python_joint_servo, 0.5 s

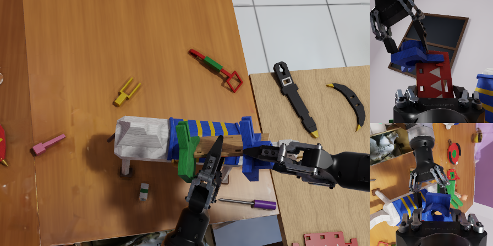R joints 8 33 -45 117 -22 13 -39, 454 5 274, 32 69 -66, 11 66 74, 55. L joints 49 -56 31 -90 41 18 -54, 498 44 223, 86 -34 39, 27 -35 -90, 70. Camera 294 213 872, 34 -16 -93, -6 -99 14
right.servo_j([0.135, 0.572, -0.794, 2.046, -0.380, 0.235, -0.680])
right.gripper.move(0.055)
left.servo_j([0.849, -0.979, 0.541, -1.572, 0.713, 0.307, -0.935])
left.gripper.move(0.070)

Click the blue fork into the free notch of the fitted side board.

right.servo_j([0.279, 0.707, -0.856, 2.078, -0.473, 0.264, -1.066])
right.gripper.move(0.018)
left.servo_j([0.848, -0.977, 0.533, -1.565, 0.713, 0.314, -0.939])
left.gripper.move(0.025)
